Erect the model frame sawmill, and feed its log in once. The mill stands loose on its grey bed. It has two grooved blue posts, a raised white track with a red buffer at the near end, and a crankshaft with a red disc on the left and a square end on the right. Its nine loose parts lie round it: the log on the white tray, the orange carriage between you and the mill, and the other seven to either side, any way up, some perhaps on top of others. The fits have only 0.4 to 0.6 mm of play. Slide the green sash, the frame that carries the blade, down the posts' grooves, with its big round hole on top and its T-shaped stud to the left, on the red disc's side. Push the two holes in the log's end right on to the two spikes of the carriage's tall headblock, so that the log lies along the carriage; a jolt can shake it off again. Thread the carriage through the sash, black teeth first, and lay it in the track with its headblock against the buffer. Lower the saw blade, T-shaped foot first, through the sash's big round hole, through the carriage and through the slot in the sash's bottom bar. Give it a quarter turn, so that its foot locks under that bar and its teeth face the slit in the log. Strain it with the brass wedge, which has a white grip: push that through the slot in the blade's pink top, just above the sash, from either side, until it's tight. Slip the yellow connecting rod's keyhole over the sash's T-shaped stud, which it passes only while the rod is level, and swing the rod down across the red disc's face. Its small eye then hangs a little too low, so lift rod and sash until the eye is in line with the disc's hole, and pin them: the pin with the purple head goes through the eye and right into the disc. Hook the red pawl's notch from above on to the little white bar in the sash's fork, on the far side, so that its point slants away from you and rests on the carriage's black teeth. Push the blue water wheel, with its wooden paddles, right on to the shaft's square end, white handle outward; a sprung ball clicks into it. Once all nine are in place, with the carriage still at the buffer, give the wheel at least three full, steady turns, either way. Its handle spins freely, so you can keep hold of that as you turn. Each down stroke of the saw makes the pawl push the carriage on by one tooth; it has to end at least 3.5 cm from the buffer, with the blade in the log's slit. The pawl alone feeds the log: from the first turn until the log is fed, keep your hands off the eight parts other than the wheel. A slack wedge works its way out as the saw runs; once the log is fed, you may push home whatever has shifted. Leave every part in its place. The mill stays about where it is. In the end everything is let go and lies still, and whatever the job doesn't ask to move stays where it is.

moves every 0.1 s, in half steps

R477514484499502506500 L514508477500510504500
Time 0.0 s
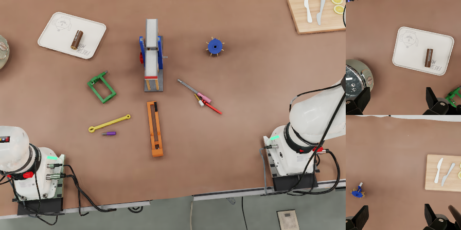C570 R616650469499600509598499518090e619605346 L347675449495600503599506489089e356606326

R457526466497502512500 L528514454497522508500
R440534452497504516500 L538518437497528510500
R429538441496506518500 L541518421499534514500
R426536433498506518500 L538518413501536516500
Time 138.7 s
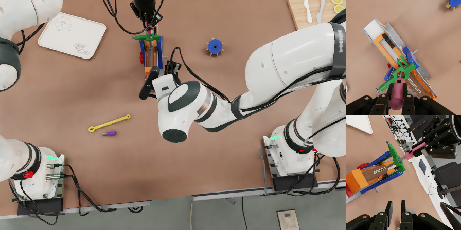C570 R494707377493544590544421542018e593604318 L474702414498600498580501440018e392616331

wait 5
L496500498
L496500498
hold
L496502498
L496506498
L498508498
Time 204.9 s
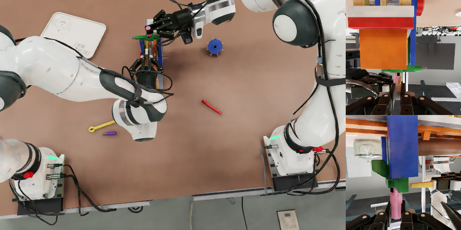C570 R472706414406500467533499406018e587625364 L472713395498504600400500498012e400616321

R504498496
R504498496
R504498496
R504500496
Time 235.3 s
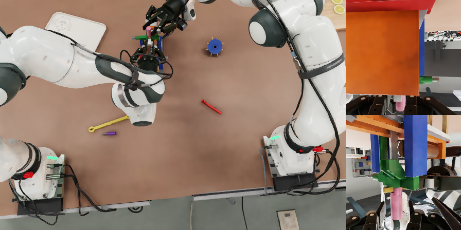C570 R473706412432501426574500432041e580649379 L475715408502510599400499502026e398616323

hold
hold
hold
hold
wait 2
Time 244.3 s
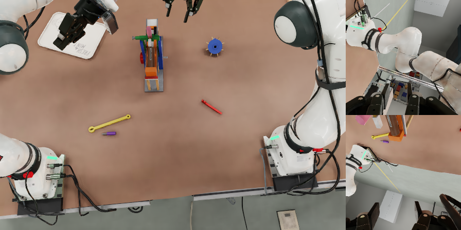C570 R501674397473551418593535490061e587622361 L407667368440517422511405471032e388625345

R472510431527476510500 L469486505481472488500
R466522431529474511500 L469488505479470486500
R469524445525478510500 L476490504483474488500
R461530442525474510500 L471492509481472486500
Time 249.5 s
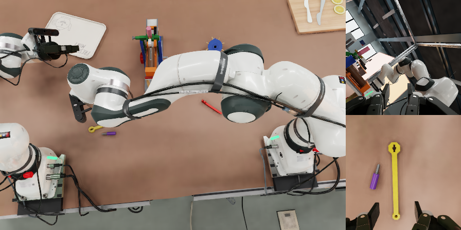C570 R431751342500600500465500594061e545650328 L402710397588457482454427450032e342636359

L509518509507484493500
R502496498 L507514509504490496500
R502496498 L507510511504494496500
R502496498 L507510511504496498500
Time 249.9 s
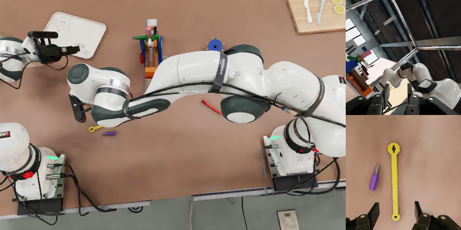C570 R430751342500600500465500594061e545651328 L402711397588456486455428448032e341637359

R504498498 L507510509
R504498498 L505510509
R504498498 L503508506
R504498498 L499506506
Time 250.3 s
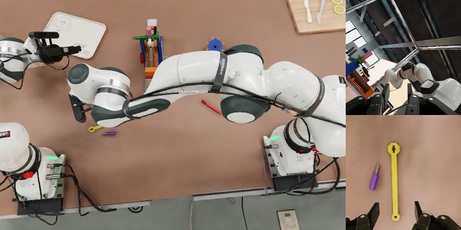C570 R430751342500600500465500594061e545651328 L403712398588455486455429446032e341637359

R504498498 L498504504
R504498498 L497502506
R504498498 L498500504
R504498498
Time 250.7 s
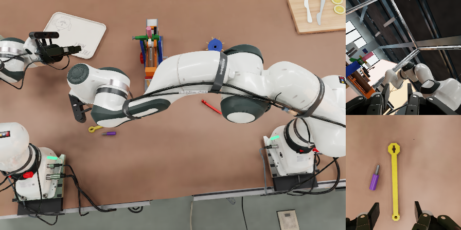C570 R430751342500600500465500594061e545651328 L403712398588455486456429445032e341638360

R504498498
R504498500
R504498500
R504498500
R504500500
R504500500
R506500501
R504500500
hold
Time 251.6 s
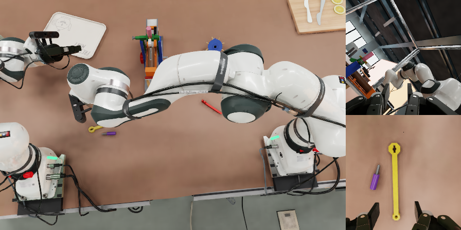C570 R431751342500600500464500593061e545651328 L403712398588455486456429445032e341638360

hold
hold
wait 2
R493528491500500498471
R485554485500502498471
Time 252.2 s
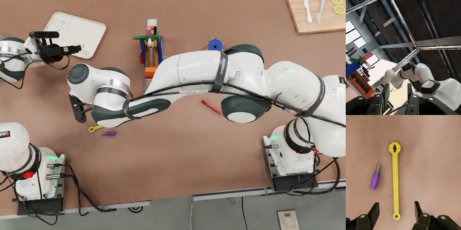C570 R431751342500600500464500593052e545651328 L403712398588455486455429446032e341638360

R480564480500502500471
R474576482500502500488
R467572483
R463556489502504504500
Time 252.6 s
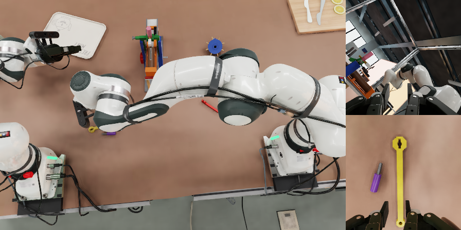C570 R432759339503600499464502593031e544655327 L403712398588455486455429446032e341638360

R463546493501504506500
R464538497501504506500
R468536497501506506500
R470534497501504506500
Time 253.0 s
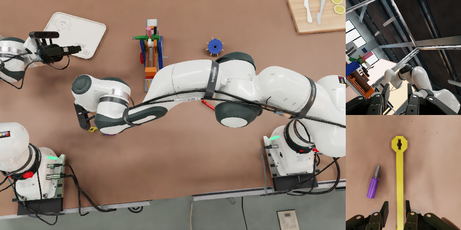C570 R432765339503600499464502593031e543659327 L403712398588455486455429446032e341638360

R470532497501504506500
R470528497501504506500
R470526497501504506500
R470522497501504506500
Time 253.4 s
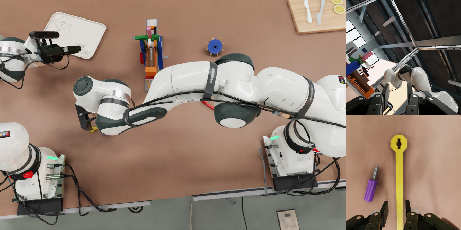C570 R431767339503600499464502593031e542661327 L403712398588455486455429446032e341638360

R470522497501504506500
R472520498501504506500
R472520498501504506500
R472520498501504506500
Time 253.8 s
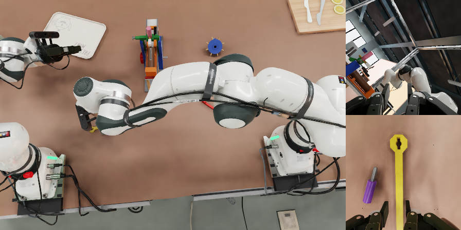C570 R431769339503600499464502593031e542661327 L403712398588455486455429446032e341638360

R472518498501504506500
R472518498501504506500
R472516498501504506500
R472516498501504506500
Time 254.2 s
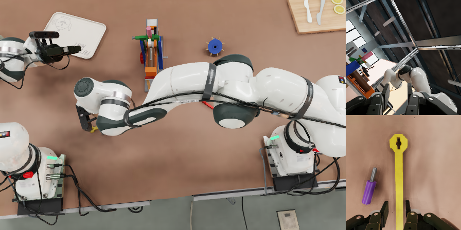C570 R431769339503600499464502593031e542662327 L403712398588455486455429446032e341638360

R472514500501504506500
R472514500501504506500
R472514498501504506500
R472514498501504506500
R474510498502504504500
R476504498502504504500
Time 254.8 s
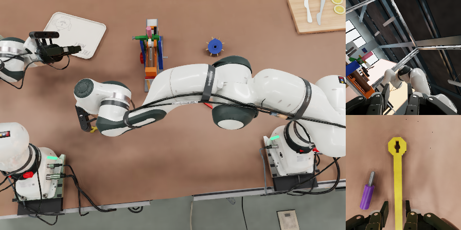C570 R430771339502600499464502593031e541664327 L403712398588455486455429446032e341638360

R484504501
R500500500500500500500
R500500500
hold
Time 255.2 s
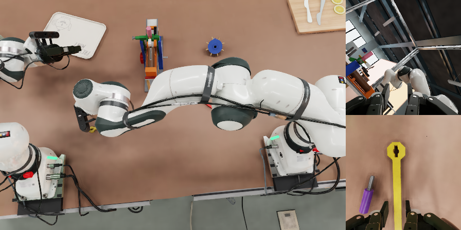C570 R428771338501600499465501594031e541665327 L403712398588455486455429446032e341638360

hold
R502498500
R500496502502502500500
hold
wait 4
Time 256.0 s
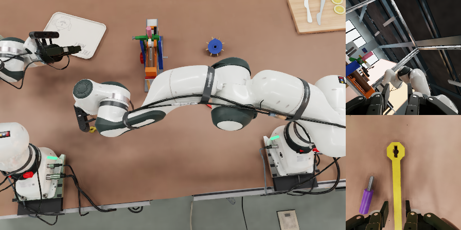C570 R428771338501600499465501594031e541665327 L403712398588455486455429446032e341638360

hold
hold
hold
hold
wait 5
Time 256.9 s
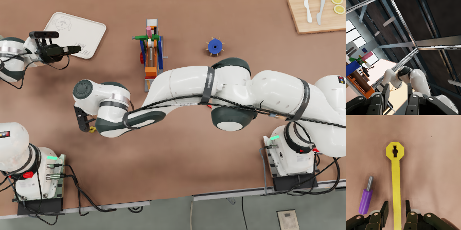C570 R428771339501600500465500594031e541665326 L403712398588455486455429446032e341638360

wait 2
R502496498
R502496498
R502496498
R502496498
R502498498
hold
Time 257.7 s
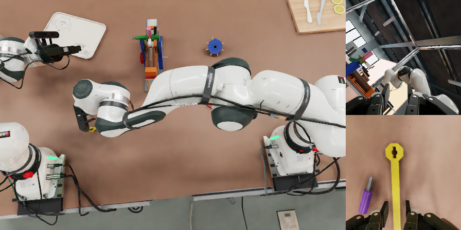C570 R428770339500600500465500594031e541665326 L403712398588455486455429446032e341638360

R504500498
R504500498
R504500498
R504500498
R504500498
R504500500
R504500500
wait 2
R502500500500500500469
R502500500500500500469
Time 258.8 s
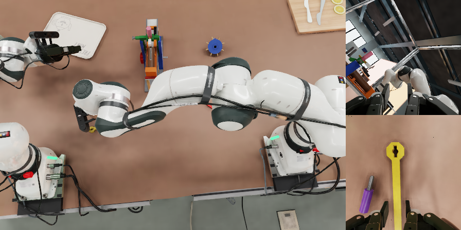C570 R428770339501600500465500594023e541665326 L403712398588455486455429446032e341638360

R500500500500500500469
R500500500500500500485
R498500502500500500489
R498500500500500500489
R498500500500500500489
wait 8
R498474502 L526486496
R498448502 L553474491
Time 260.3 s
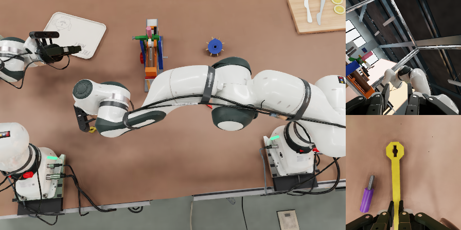C570 R428769339501600500465500594011e541664326 L404712398588455485455429446032e341638360

R498446500 L555472491
R502426500496506502490 L565466494
R504416500491512505490 L568466500498494502500
R508428499490514505490 L558472503498492502500
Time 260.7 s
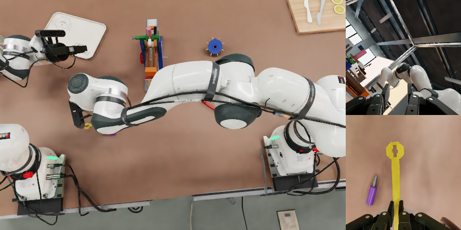C570 R426759339498600500468499595011e543659327 L412707395587455482452430446032e345634358

R522424500483518507490 L556474505498492502500
R532420499477524508490 L554476505496492502500
R534424499475524510490 L549478508496490502500
R540418502473528512490 L537486509496490502500
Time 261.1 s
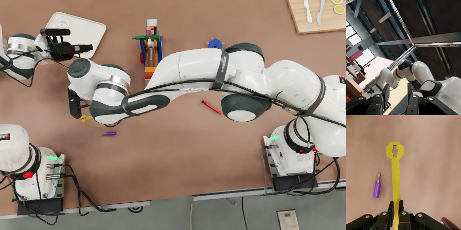C570 R428747341494600494478505597011e547649329 L418704394587454482452431446032e348631357

R548416504473530514490 L525492510496492504500
R548426504475528514490 L513496513496492504500
R555428509475528514490 L509498517496492502500
R561428511475530514490 L509498517496492502500
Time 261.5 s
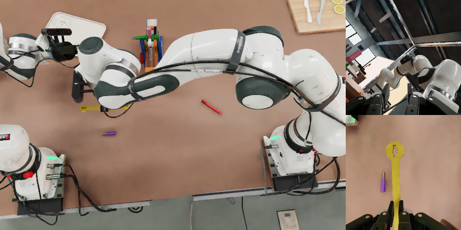C570 R433735344487598485492514599011e554636332 L420703393587455482453431446032e349630356

R557438511477528514490 L509498517496492502500
R561436519477528514490 L507498513496494502500
R564436524476530516490 L505496509496496502500
R558444523479528514490 L501496506
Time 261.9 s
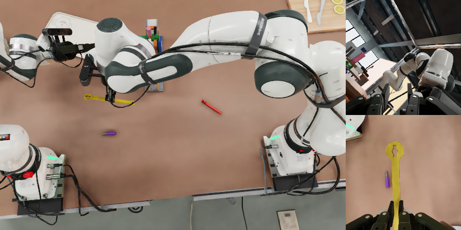C570 R439726349479595477505524597011e564625335 L421704395588455485455430445032e349629355

R559444531478528516490 L498496504
R559444537478530518490 L496498504
R549452535480526516490 L496498504
R548452544480526518490
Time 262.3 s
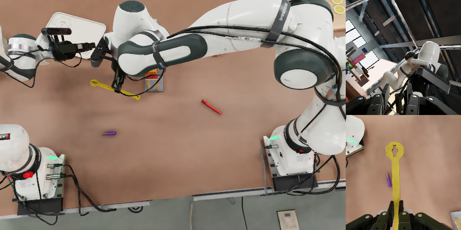C570 R446718355469591472518534592011e573618336 L420703395588455486456429446032e348629355

R546450552480526518490
R536458545482522517490
R527458555482524518490
R517456562480528520490
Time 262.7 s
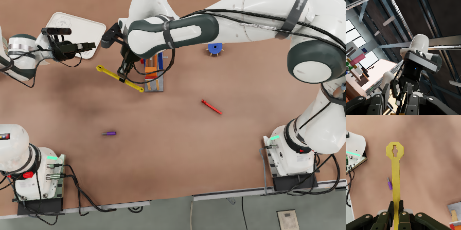C570 R451711364460586468529545585011e579614337 L421703395588455486455429446032e348629355

R510466549484524519490
R495466560484526519490
R480468563482528520490
R478474548484522517490
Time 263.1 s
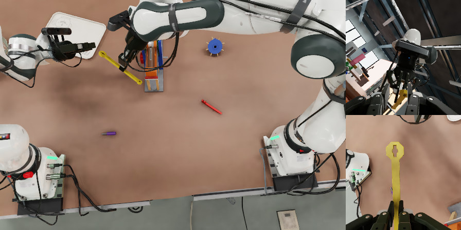C570 R451707372450580467537554576011e582613339 L421703395588455486455429446032e348629355

R468476547484522517490
R456478544486522517490
R446480543486522517490
R448486540487520515490
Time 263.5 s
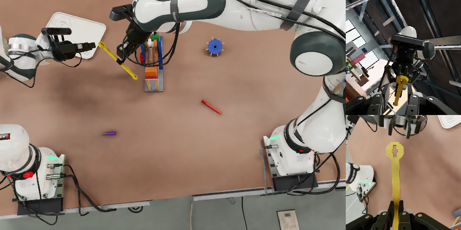C570 R448704377443575468541560568011e582613341 L421703395588455486455429446032e348629355

R449490536487520515490
R451494532487520513490
R455494528489518513490
R457494526489516511490
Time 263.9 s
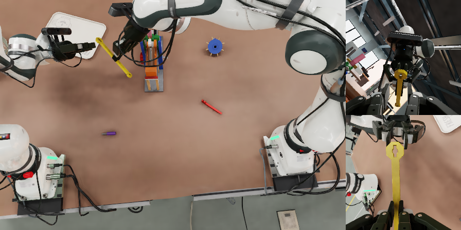C570 R444703380438572468544565562011e580615342 L421703395588455486455429446032e348629355

R459492527491516511490
R461492527491516511490
R461492527491516511490
R468496523493512509490
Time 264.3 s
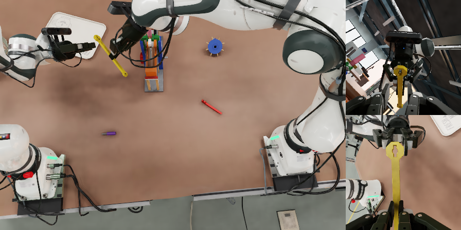C570 R442702381435569469545568558011e579616343 L421703395588455486455429446032e348629355

R474496520493510507490
R476498518495508508490
R478496518495506506490
R480496516497506506490
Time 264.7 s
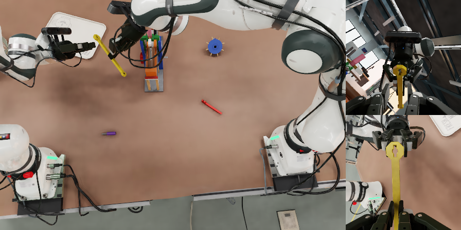C570 R441702381434568470546569556011e579616343 L421703395588455486455429446032e348629355

R480496516497506506490
R483498515497506506490
R489500511
R493502505
